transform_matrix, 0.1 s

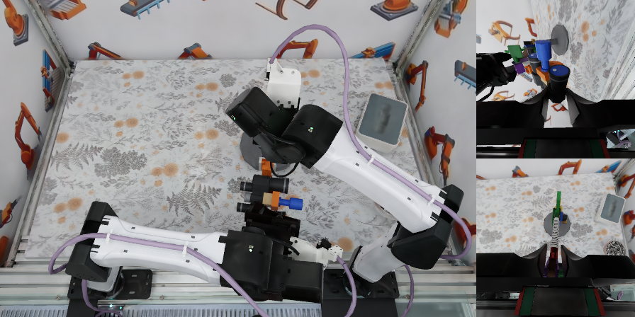R 269 -84 308, 82 -7 -57, -8 -100 1, 31. L 85 -50 264, 78 -26 -57, -58 4 -81, 37. Camera -177 -3 948, 50 -1 -87, 0 -100 1
right matrix: 0.568 -0.078 0.819 0.269 -0.038 -0.997 -0.069 -0.084 0.822 0.008 -0.569 0.308; gripper: 0.031
left matrix: -0.235 -0.585 0.777 0.085 -0.964 0.039 -0.262 -0.050 0.123 -0.810 -0.573 0.264; gripper: 0.037

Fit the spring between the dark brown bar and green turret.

right matrix: 0.543 -0.113 0.832 0.264 -0.054 -0.994 -0.100 -0.090 0.838 0.009 -0.546 0.328; gripper: 0.032
left matrix: -0.239 -0.603 0.761 0.082 -0.962 0.043 -0.269 -0.051 0.130 -0.797 -0.590 0.258; gripper: 0.000
